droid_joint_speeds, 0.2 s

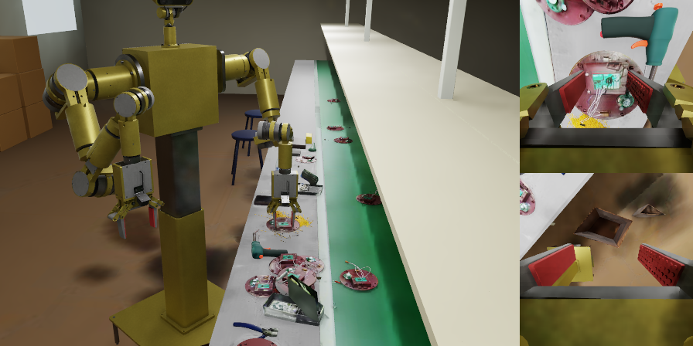R joints -57 84 -108 115 24 -143 -148, 417 -435 272, 1 -1 -100, -1 -100 1, 83. L joints -116 -100 146 -84 -17 106 -17, 423 151 93, 0 0 -100, -69 -73 0, 56. Torso joints 319. Base. Camera 1443 -1013 855, -66 67 -34, 71 70 0

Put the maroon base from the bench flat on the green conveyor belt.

[0.00, 0.00, 0.00, 0.00, 0.00, 0.00, 0.00, 0.00, 0.00, 0.07, -0.04, -0.04, -0.03, 0.00, 0.04, 0.57, 0.000, 0.001, 0.000, -0.01]
